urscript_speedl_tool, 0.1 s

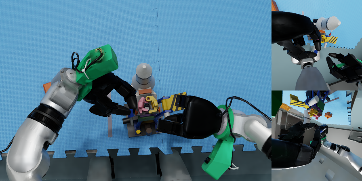R 61 831 183, -67 69 27, -74 -61 -29, 17, tips -2 70 133, -2 95 131, -43 38 56. L -13 827 202, 64 16 -75, -54 -60 -59, 11, tips 11 -79 130, 11 -93 131, -37 -38 67. Camera 1040, 0 96 29, 100 0 0

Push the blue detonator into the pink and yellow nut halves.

speedl(in_tool([-0.027, -0.097, -0.052, 0.36, 0.19, 0.60]), a=5) # right
rq_move(195) # right
set_thumb([0.000, 0.000, 0.000]) # right
set_index([0.000, 0.000, 0.000]) # right
set_middle([0.000, 0.000, 0.000]) # right
speedl(in_tool([0.047, -0.013, -0.011, 0.73, -0.16, 0.02]), a=5) # left
rq_move(255) # left
set_thumb([0.000, 0.000, 0.000]) # left
set_index([0.000, 0.000, 0.000]) # left
set_middle([0.000, 0.000, 0.000]) # left
